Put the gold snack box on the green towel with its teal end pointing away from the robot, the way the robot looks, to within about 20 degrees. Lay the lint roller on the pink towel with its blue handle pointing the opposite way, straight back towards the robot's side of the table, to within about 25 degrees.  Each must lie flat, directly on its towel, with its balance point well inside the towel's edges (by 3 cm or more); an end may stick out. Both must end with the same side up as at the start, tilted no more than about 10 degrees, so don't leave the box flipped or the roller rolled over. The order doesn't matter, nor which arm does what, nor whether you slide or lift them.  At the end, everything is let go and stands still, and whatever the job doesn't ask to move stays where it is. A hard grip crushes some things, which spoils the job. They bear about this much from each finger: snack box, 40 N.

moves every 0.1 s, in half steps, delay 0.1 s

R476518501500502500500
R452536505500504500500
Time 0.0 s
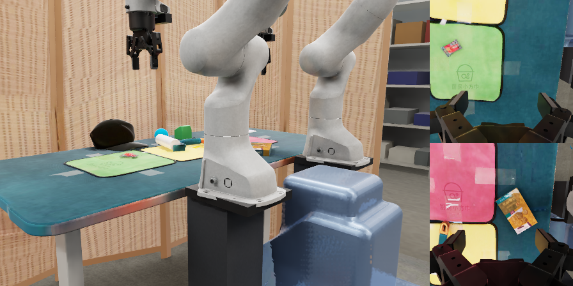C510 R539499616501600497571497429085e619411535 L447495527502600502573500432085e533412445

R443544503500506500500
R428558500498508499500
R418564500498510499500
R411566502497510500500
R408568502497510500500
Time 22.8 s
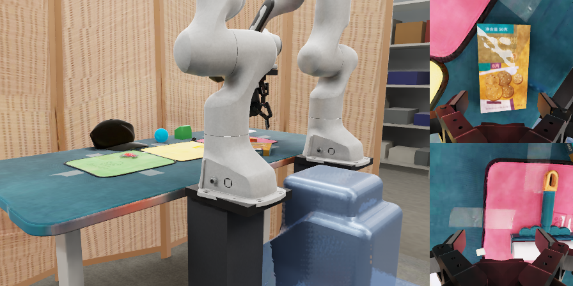C510 R548533666500600499431499428085e588405576 L541553593520598495595479477085e501415512

L515518523501494498500
L514518521
L514518521
L510516516
L507514514
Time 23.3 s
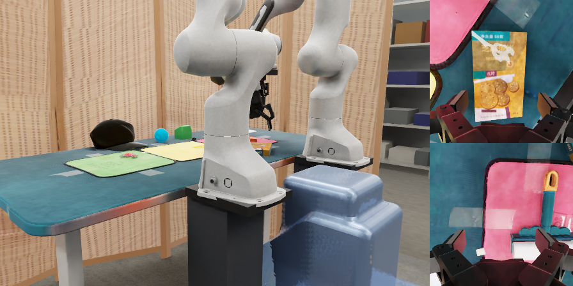C510 R548533666500600499430499428085e588405576 L543555595521598495595478478085e501417515

L504510511
L501508511
L501508511
L501508508
L502506504
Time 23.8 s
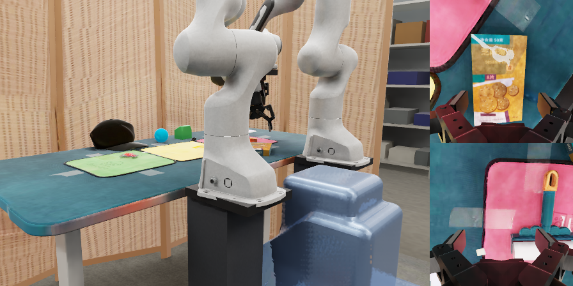C510 R548533666500600499430499428085e588405576 L543555596521598495595479479085e501418516

L500504503
hold
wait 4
L498516499
L497534500
L497546500
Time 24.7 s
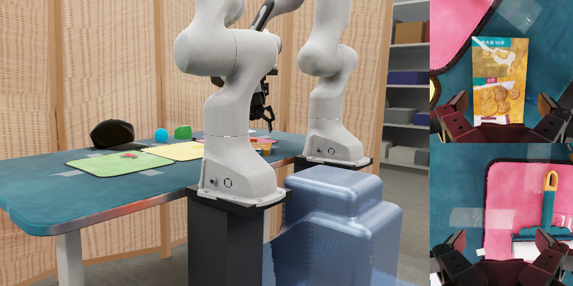C510 R548533666500600499430499428085e588405576 L543557597521598496595479479085e501419518

L499552502
L502554501
L503552503
L502536504
L503524505
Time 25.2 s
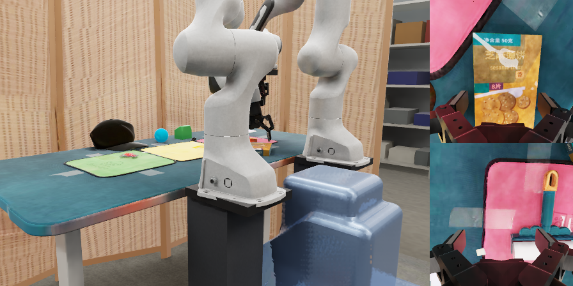C510 R548533666500600499430499428085e588405576 L543566596521598495595479479085e500423522

L503512505
L507504504
L512500502
L516502500502500504500
L517502498501500508500
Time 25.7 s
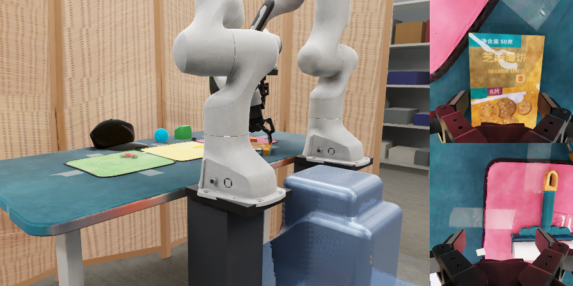C510 R548533666500600499430499428085e588405576 L544568596521598495595479479085e501425524

L515506497503498515500
L515506497505498519500
L513504497506500521500
L513502497505500522500
L511502496505500522500
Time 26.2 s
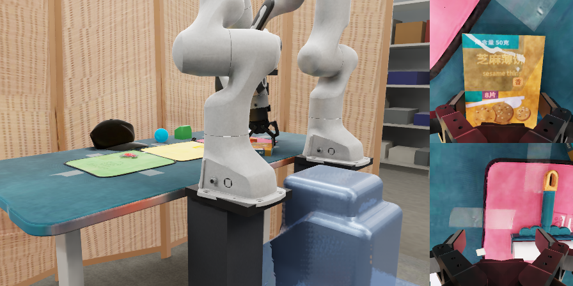C510 R548533666500600499430499428085e588405576 L547570596509600498597491478085e508425525

L507502495504498521500
L502502494503498515500
L498502496501498508500
L493498496
L490498500
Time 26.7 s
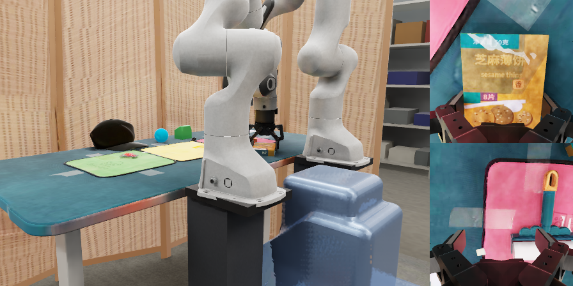C510 R548533666500600499430499428085e588405576 L549572596501600500598499478085e514425525

L490496500
L491496498
L493496499
L493496499
L494496498
L494496498
L497496497
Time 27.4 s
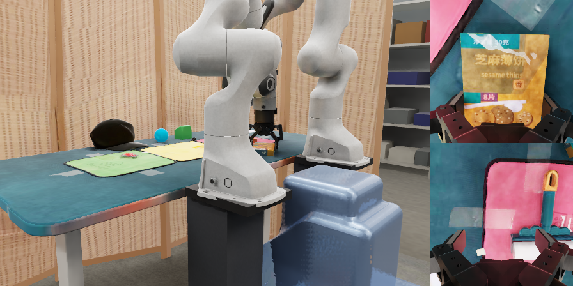C510 R548533666500600499430499428085e588405576 L548572596500600500598500479085e514425525

L497496497
L497496497
L497496497
L497496497
hold
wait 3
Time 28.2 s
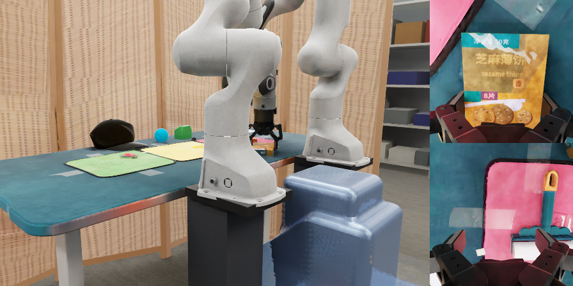C510 R548533666500600499430499428085e588405576 L547571596500600500598500479085e514425525

hold
L501500498500500500493
L501500498500500500493
L501502498500500500495
L503506497
L503506497
L501506498
L501506498
L501506498
L501506498
L501506498
L501492498
L501478498
L500460497
L500440497
L492414494
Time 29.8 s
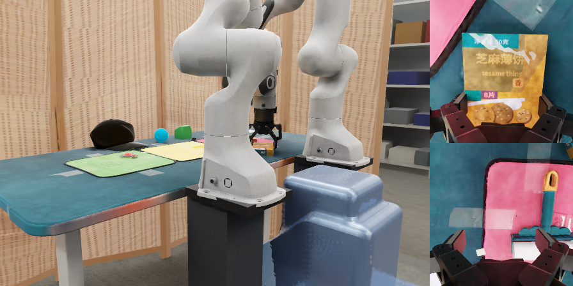C510 R548533666500600499430499428085e588405576 L548570596499600500598501479078e514423523

L485394493
L486410491
L488436490
L493462489
L499478489498504496500
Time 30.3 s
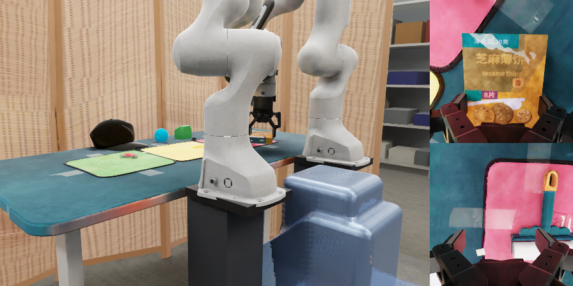C510 R548533666500600499430499428085e588405576 L546558596498600501598502480078e513418516

L501484493498504496500
L501482496498504496500
L500482500
L498484499
L498490499
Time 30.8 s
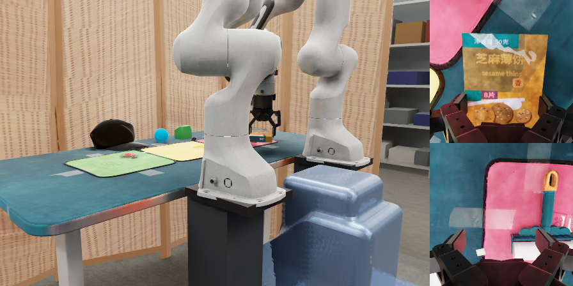C510 R548533666500600499430499428085e588405576 L546557595500600500598500479078e512417515

L501496498
hold
hold
hold
hold
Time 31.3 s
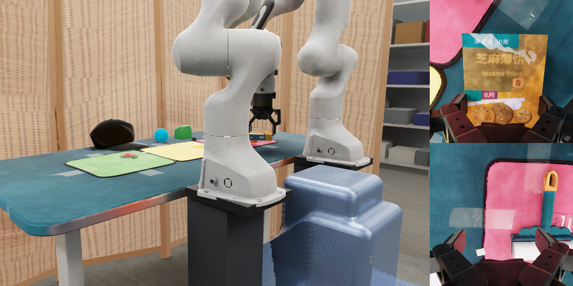C510 R548533666500600499430499428085e588405576 L546556594500600500598500479078e512416513

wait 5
L472502490500494500500
L445502478500486500500
L430502471500484500500
L417496466503482500500
L412492462506482499500
L411488458506480499500
L433488466506486499500
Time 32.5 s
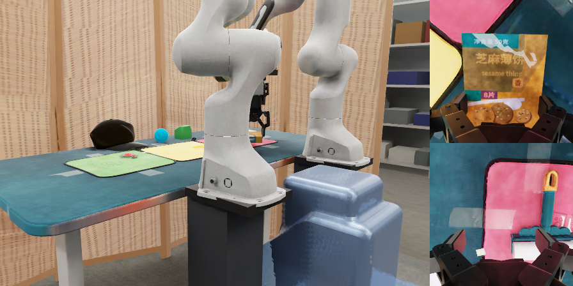C510 R548533666500600499430499428085e588405576 L531558589500600497600500491078e509414511

L431488467507486501500
L430488466507484501500
L420490463507482501500
L434490470506486499500
L430490469506486499500
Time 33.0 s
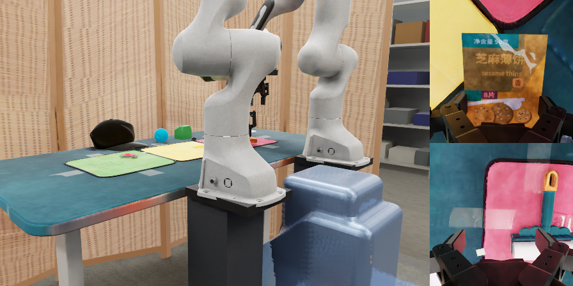C510 R548533666500600499430499428085e588405576 L518557582500600497600500502078e506411505

L427490466507484501500
L418490464507482501500
L434490470507488501500
L432490470507486501500
L429490467507486501500
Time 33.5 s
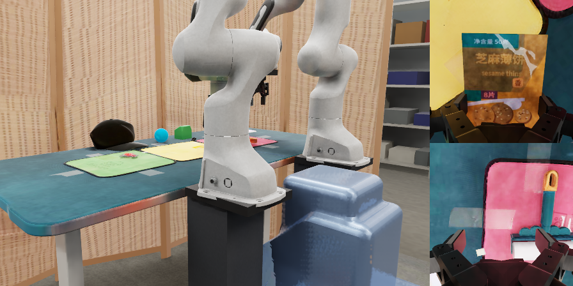C510 R548533666500600499430499428085e588405576 L505557577501600497599500513078e504409501

L418490464506482502500
L435490472506486502500
L433490471506486502500
L429490470507486501500
L420490465507484501500
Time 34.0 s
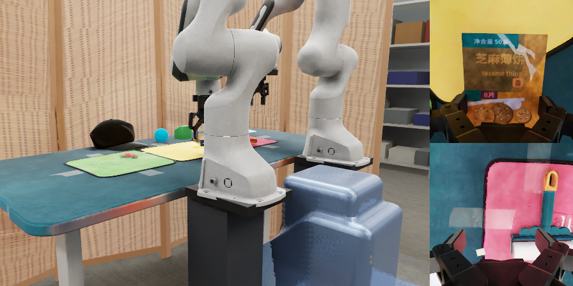C510 R548533666500600499430499428085e588405576 L492557571500600497597500523078e501408497

L435492472507486501500
L432492470506486502500
L429492470506484502500
L420492465506482502500
L435492472506488502500
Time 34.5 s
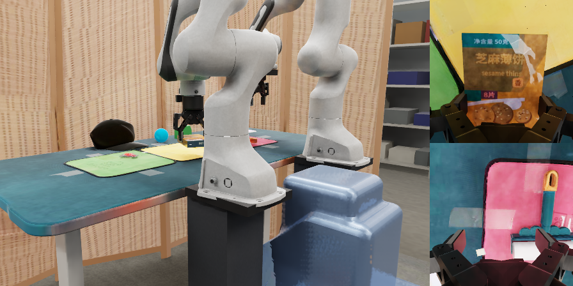C510 R548533666500600499430499428085e588405576 L478557564501600498594500534078e499407494

L430492471506486502500
L429492470506486502500
L419492467506482502500
L436492474506486502500
L432492473506486502500
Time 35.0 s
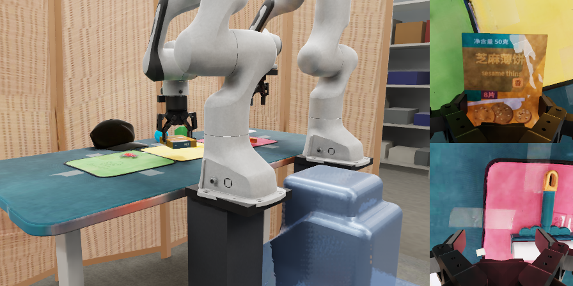C510 R548533666500600499430499428085e588405576 L464557558501600498590500544078e496407492

L429492470506486502500
L419492467506482502500
L433494474505486504500
L429494476505486504500
L425492478505486504500
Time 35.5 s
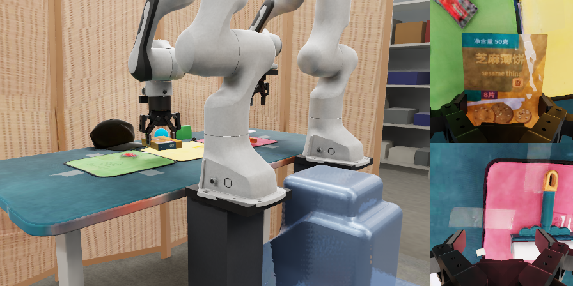C510 R548533666500600499430499428085e588405576 L452557552502600498584500554078e493407490

L412494475505484504500
L427494482503488503500
L424498479503486503500
L421502477502484501500
L412506472502482501500
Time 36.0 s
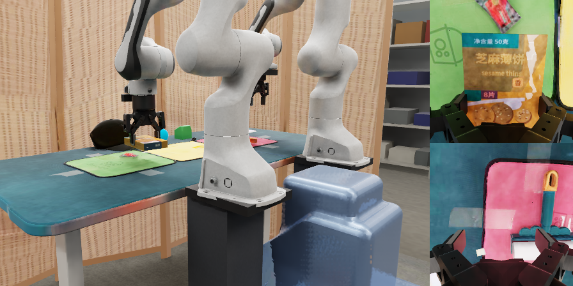C510 R548533666500600499430499428085e588405576 L440555546501600500578499562078e490407489

L427506479500488500500
L425514478499488502500
L421520477499488502500
L413524473497488500500
L428522480500492500500
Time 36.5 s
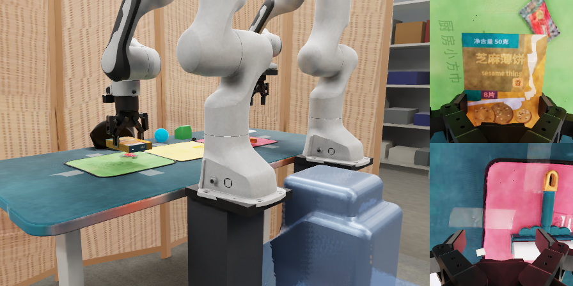C510 R548533666500600499430499428085e588405576 L426556540500600501571500570078e486409491

L437534485
L449542489
L452546492
L458540497
L467538502
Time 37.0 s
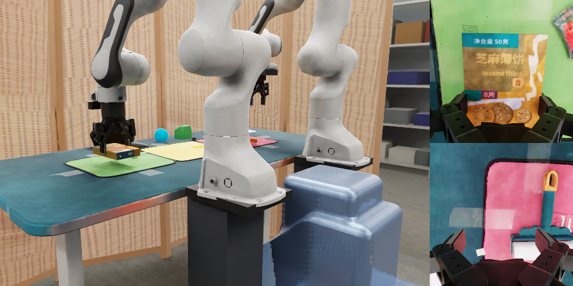C510 R548533666500600499430499428085e588405576 L419562536502600500570499572078e480412494

L475536508
L481534510
L482532509
L484526507
L484524507
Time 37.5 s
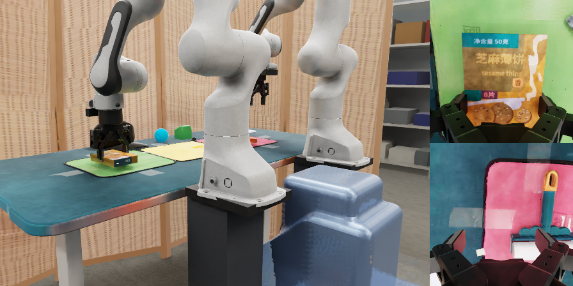C510 R548533666500600499430499428085e588405576 L418567536502600500570499572078e476415498

L484522507
L484520507
L484518507
L484518507
L484514507
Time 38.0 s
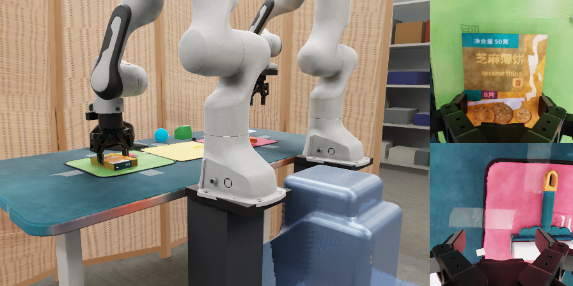C510 R548533666500600499430499428085e588405576 L418569536502600500570499572078e475416499

L485510509
L485510509
L485510509
L488508505
L489508504
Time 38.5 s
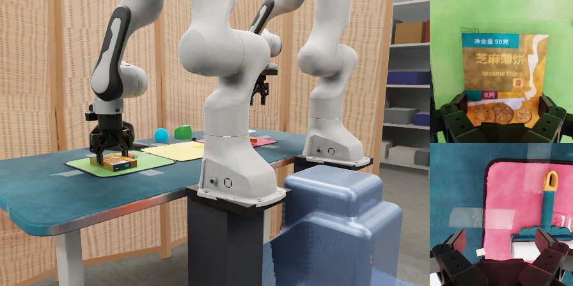C510 R548533666500600499430499428085e588405576 L417570536501600500570499571078e474416500

L491508505
L493508502
L494506501
L494506501
L494506501
L494506501
L494506501
L496506502
L496506502
L496506502
L496506502
L496506502
L496506502499500502507
L496506502499500502507
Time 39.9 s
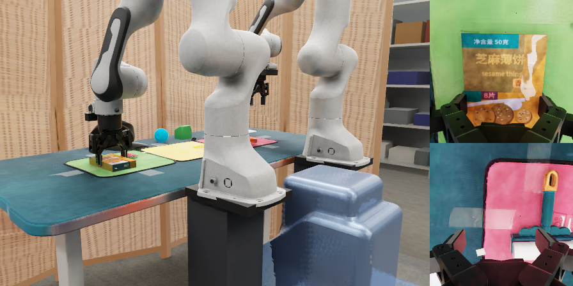C510 R548533666500600499430499428085e588405576 L416570537500600501570499571080e473417500

L497506500497500500505
hold
L504494498
L504490498
L505490497
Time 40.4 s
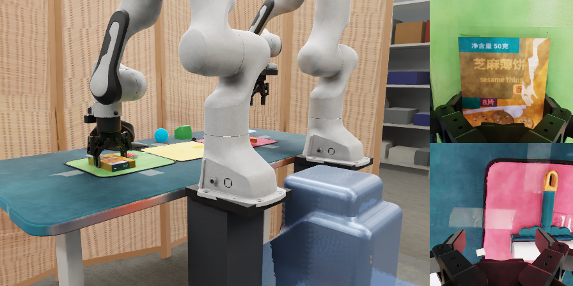C510 R548533666500600499430499428085e588405576 L415572537500600500570500571085e472418502

L505490497
L505490497
L507490498
L507490498
L508492496
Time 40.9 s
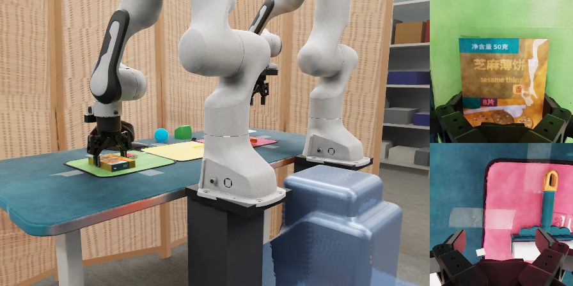C510 R548533666500600499430499428085e588405576 L415571537500600500571500571085e473418502

L507496495
L507498495
L505500497
hold
hold
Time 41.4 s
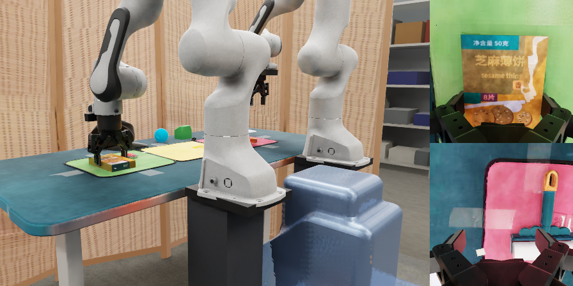C510 R548533666500600499430499428085e588405576 L416570537500600500570500571085e474417501

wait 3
L499498502
L499494502
L499488502
L499484502
L499480502
L500478500
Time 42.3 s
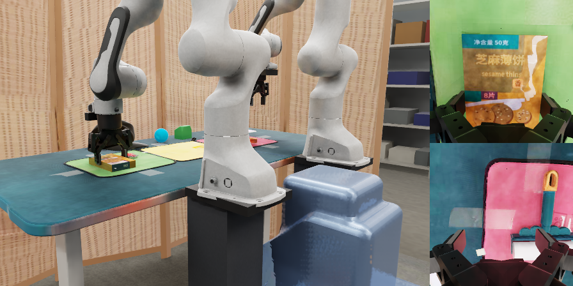C510 R548533666500600499430499428085e588405576 L416569537500600499570500571085e474416500

L500478500
L501478498
L501484498
L501488498
L500494497
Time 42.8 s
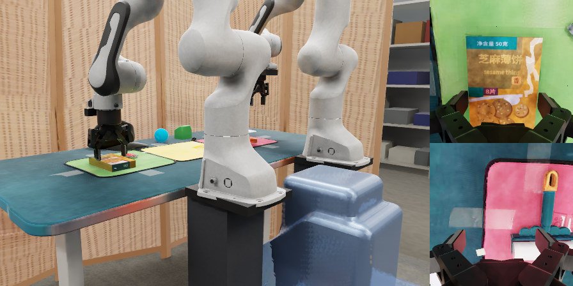C510 R548533666500600499430499428085e588405576 L416566537500600500570500571085e476415499

hold
hold
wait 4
L500468500
L500436500
L502400501
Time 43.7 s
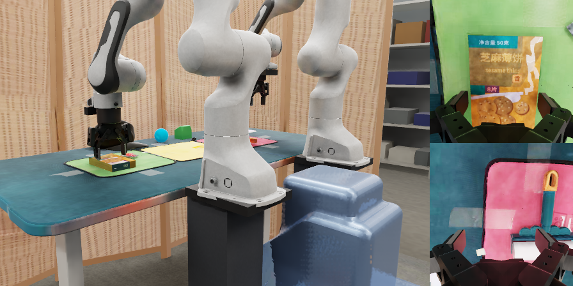C510 R548533666500600499430499428085e588405576 L415563537500600499571501571085e479413495

L500374503
L503362503
L506362499
L506404499
L503446500
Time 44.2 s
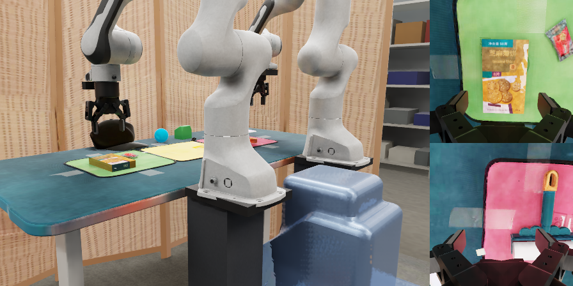C510 R548533666500600499430499428085e588405576 L415540537500600499570500571085e488407484

L503482500
L503504500
L502508501
L499506502
L496504505
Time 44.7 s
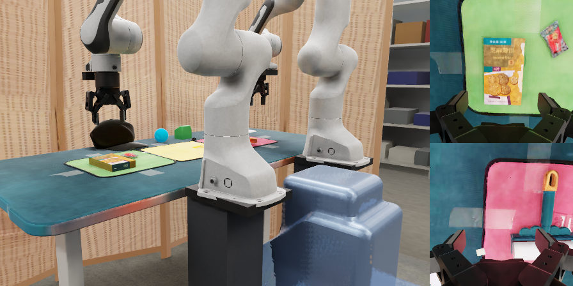C510 R548533666500600499430499428085e588405576 L416537536500600500570500571085e492405480

L495504503
L495504503
L495504503
L495502503
L493502505
L493500505
L493500505
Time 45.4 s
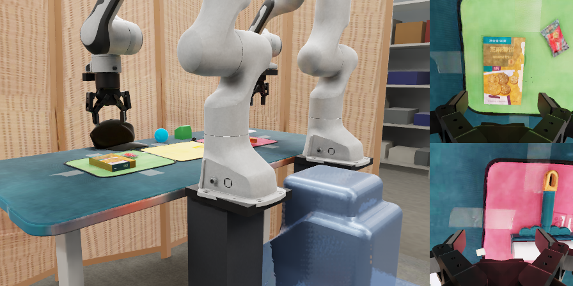C510 R548533666500600499430499428085e588405576 L416538536501600499570500571085e492405480

L495500503
hold
hold
hold
hold
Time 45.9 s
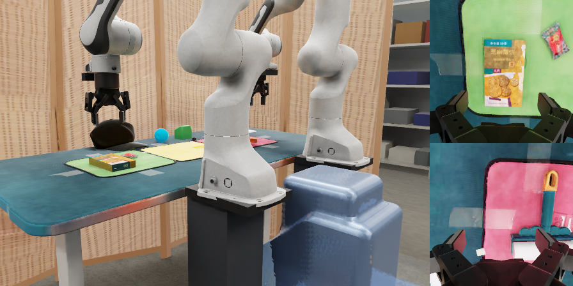C510 R548533666500600499430499428085e588405576 L415538537500600499570500571085e491406481

hold
hold
hold
hold
hold
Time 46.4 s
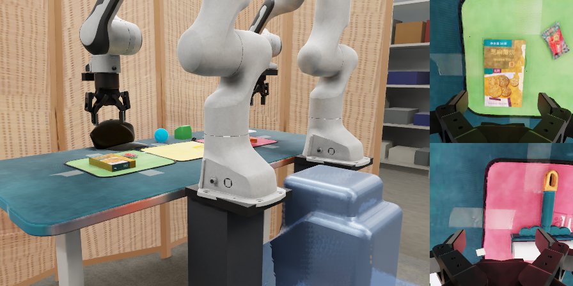C510 R548533666500600499430499428085e588405576 L415538537500600499570500571085e491406481

hold
hold
hold
hold
hold
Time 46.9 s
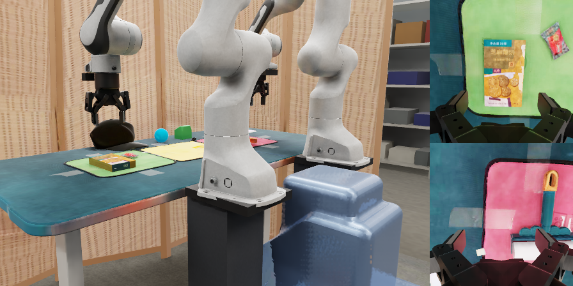C510 R548533666500600499430499428085e588405576 L415538537500600499570500571085e491406481

done
